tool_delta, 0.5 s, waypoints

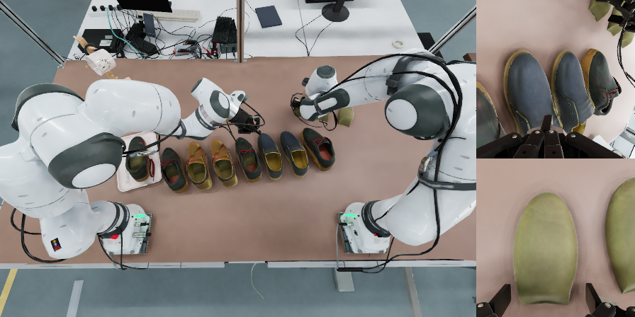R 352 910 626, 6 99 16, 94 0 -34, 88. L 87 776 424, 69 71 -14, 72 -67 18, 0. Camera 931, -1 94 35, 100 1 0

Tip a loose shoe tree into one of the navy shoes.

R504497507500500500459 L500500500500500500501
